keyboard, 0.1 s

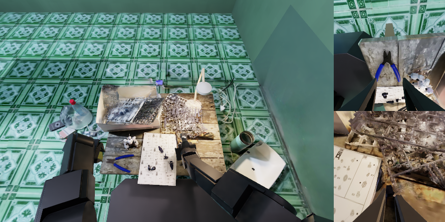R 81 780 247, -17 70 69, 97 0 24, 13. L -307 709 167, 24 97 -2, 9 -1 100, 41. Base. Camera 798, 0 86 50, 100 0 0

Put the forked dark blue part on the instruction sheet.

R> a8 r10 w1 q1 j1 x13 L> z2
